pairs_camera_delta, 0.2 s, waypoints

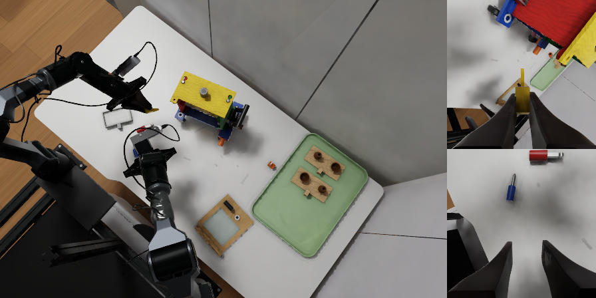R -235 38 1074, -25 0 97, 87 -44 23, 32. L -234 -127 1018, 66 42 62, 75 -39 -53, 14. Camera 1191, 0 -22 -98

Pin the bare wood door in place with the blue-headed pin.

R: position x=-24 y=-11 z=+24 rotation rx=+1.5 ry=+4.4 rz=+3.6 grip=+1 | L: position x=+0 y=-15 z=+9 rotation rx=-8.0 ry=-5.6 rz=-6.9 grip=-14
